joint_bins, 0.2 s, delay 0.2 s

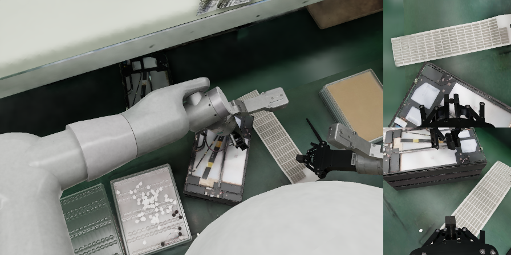R joints -59 38 32 -117 17 5 54, 229 -290 109, 47 61 -64, 79 -61 0, 0. L joints -83 1 110 -81 -75 43 -12, 345 -169 113, 0 -42 -91, -100 0 0, 7. Camera 118 51 905, 34 -13 -93, -35 -94 0

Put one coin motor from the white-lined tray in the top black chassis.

128 128 128 128 128 128 128 0 133 128 125 131 136 130 125 0
